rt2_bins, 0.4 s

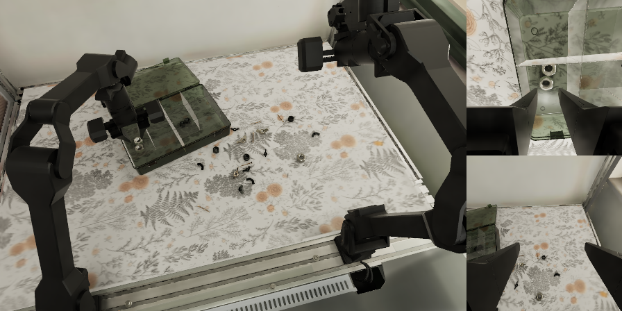R 353 -315 294, 76 -2 -65, -3 -100 -1, 86. L 409 166 59, -1 0 -100, 19 -98 0, 27. Camera -119 7 716, 52 -12 -84, -23 -97 0

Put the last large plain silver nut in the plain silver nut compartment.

0 128 128 128 128 128 128 0 114 102 161 128 127 108 186
